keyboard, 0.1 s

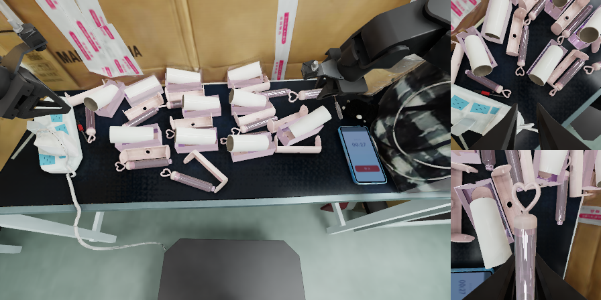R 232 364 362, -20 95 24, -15 -27 95, 20. L -327 302 269, 28 90 33, 76 0 -65, 22. Base. Camera 484, 0 88 48, 100 0 0

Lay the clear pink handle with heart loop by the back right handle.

R> d10 f1 w20 i1 e1 x20 L> x1
